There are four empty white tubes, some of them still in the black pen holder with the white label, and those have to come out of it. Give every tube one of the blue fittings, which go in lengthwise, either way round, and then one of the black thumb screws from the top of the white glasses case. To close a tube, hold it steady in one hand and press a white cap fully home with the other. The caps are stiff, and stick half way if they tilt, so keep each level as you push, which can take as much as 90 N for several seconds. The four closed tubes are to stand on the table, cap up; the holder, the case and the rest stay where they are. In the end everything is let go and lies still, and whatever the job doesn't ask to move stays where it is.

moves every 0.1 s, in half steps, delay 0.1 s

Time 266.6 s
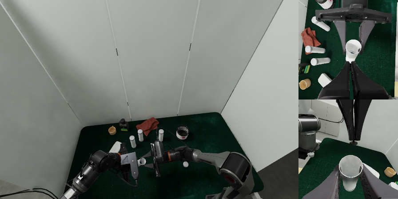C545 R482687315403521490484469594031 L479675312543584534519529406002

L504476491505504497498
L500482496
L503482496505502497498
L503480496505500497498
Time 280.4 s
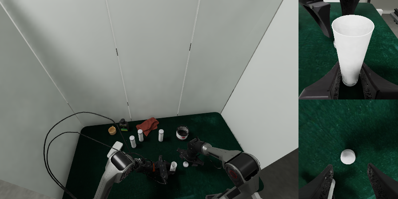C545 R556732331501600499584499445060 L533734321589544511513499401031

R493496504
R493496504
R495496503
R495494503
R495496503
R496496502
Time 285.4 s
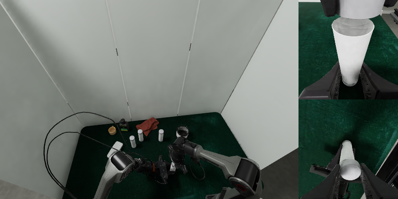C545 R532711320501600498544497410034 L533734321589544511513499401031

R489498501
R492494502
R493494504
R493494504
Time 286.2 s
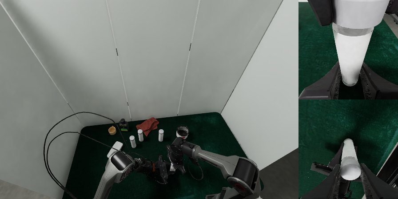C545 R530712321500600499544499410034 L533734321589544511513499401031

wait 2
R504504503
R505508504
R505506504
R504506503
R504504503
R504504503
R504504503
R504504503
R504504503
R502504504
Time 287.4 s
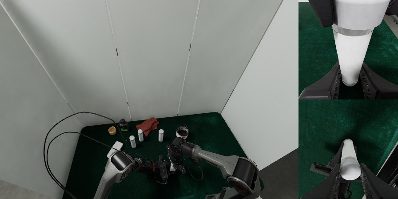C545 R531712321501600498544498410034 L533734321589544511513499401031

R501504502
hold
hold
hold
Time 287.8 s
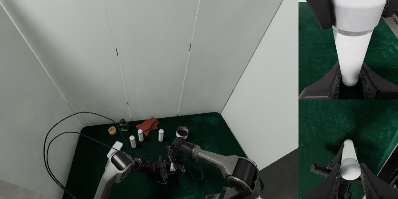C545 R531712321501600499544498410034 L533734321589544511513499401031

hold
R500504500
R503508501
R503510501
R501510502
R500506500
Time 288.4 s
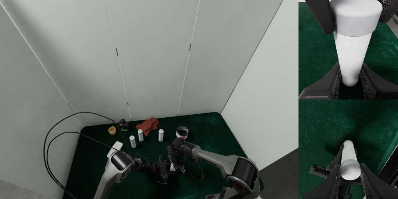C545 R531714321501600498544498410034 L533734321589544511513499401031

hold
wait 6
R500504500
R500508500
R500516500
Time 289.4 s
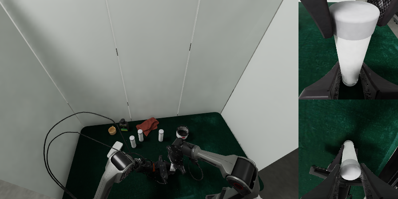C545 R531714321500600499544499410034 L533734321589544511513499401031

R502522499
R502520499
R504526498
R505534497498500496490
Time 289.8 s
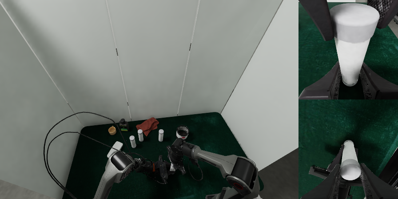C545 R531715321500600499544499410034 L533734321589544511513499401031

R504534498
R502538499
R504544498
R504542498
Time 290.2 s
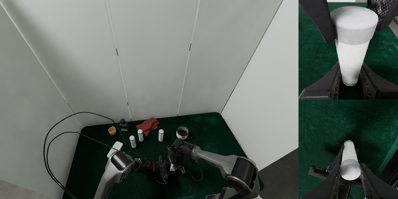C545 R531715321500600499544499410034 L533734321589544511513499401031

R504546498497500495490
R504550498497500495490
R504546498
R504550498497500495490
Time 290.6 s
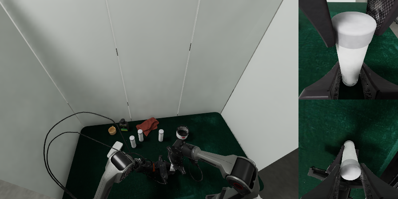C545 R531716321499600500544500410034 L533734321589544511513499401031

R504556498495500494490
R504554498495500494490
R504562498495500494490
R505568497495500494490
R504568498495500494490
R505576497495500494490
R500500500500500500490
hold
R500508500
R504516498
R504506498498500496524
R504498498498500496524
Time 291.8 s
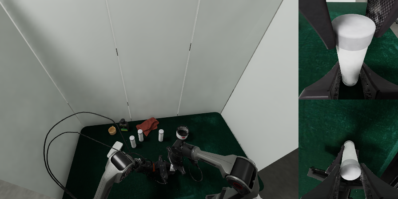C545 R531717321499600499544500410035 L533734321589544511513499401031

R504500498496500497520
R499496498
R504468495500500500500 L500500500500500500525
R507442492501500502500 L500502500500500500525
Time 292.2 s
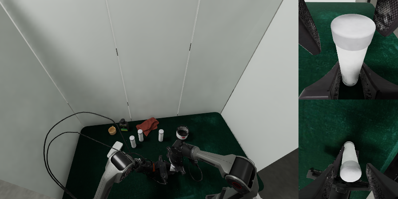C545 R531717321500600499544499410056 L533734321589544511513499401034

R524428477507500510524 L500500500500500500521
R536426466513500516524
R538444465513500516513
R545466457514500518500 L481488498
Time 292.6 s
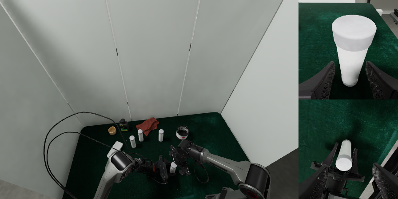C545 R535708318495600504544505410079 L533734321589544511512499401055

R553478450517500520500 L462474497
R544484458516500519500 L460474496
R520488478512500514500 L451466491500498500525
R502490495506500508500 L449460483500496500525
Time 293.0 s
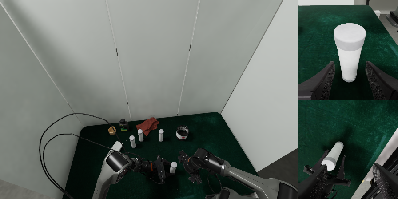C545 R544705310488599510543514411080 L529730320590543511512501401061

R494490501503500505500 L453462483499496498512
R494490501 L463466481499496498500
R494490501 L471472479500494500500
R494490501 L476474479500494500500
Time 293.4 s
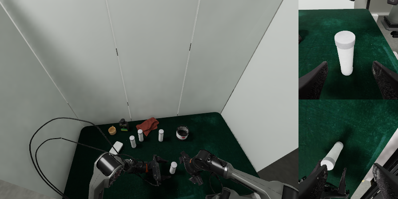C545 R545705310486598511543516411080 L523722317590542513513502401079

R494492501 L481480485500494500500
R494492501 L483486488498494501500
R494494501 L486492489
R496496500 L487494488
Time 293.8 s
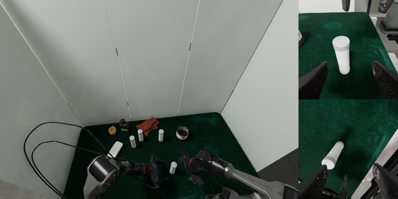C545 R544704310485598512543517411080 L520718314590540515515503401079

L488496490499494503500
L488496490497494504500
L487498493497494504500
L489504497
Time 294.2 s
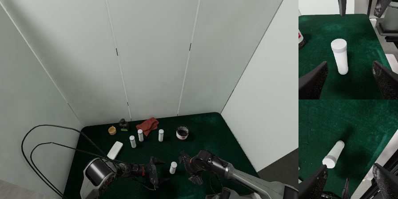C545 R544704310485598512543517411080 L520715313590540516516503401079

L493508499497496504500
L493510499497496504500
L493510499
L493510499
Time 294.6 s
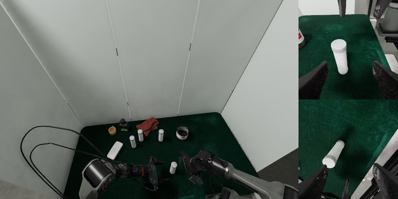C545 R544704310485598512543517411080 L519715313590540517517503401079

L496508500
L498504501
hold
hold
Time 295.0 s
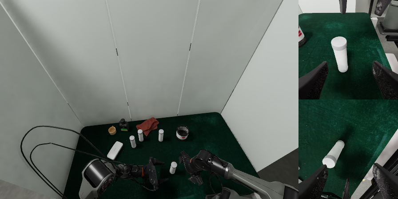C545 R544704310485598512543517411080 L519716313589541517518503402079

hold
hold
hold
hold
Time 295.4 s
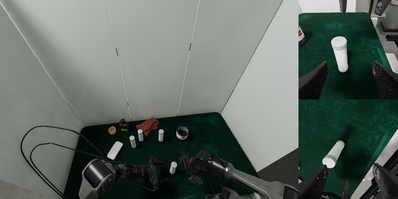C545 R544704310485598512543517411080 L519716313589541517518503402079

hold
hold
hold
hold
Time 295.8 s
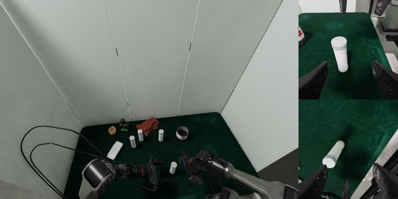C545 R544704310485598512543517411080 L519716313589541517518503402079

hold
hold
hold
hold
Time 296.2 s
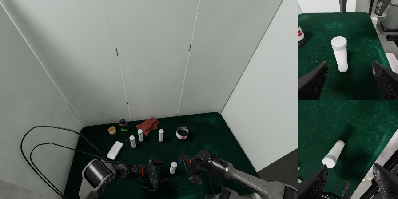C545 R544704310485598512543517411080 L519716313589541517518503402079

done
